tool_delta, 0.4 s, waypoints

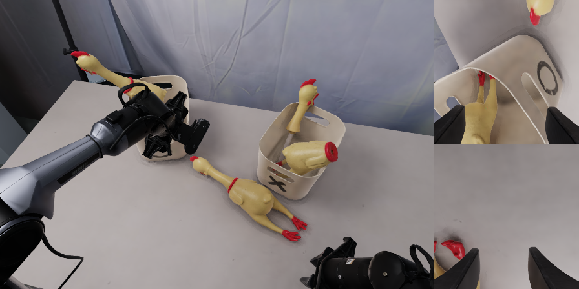R 204 640 149, -28 93 25, -62 2 -78, 40. L -115 523 456, -2 82 57, -49 49 -73, 65. Camera 723, 0 79 61, 100 0 0

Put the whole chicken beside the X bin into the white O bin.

R500500500500500500499 L645541547471560508501
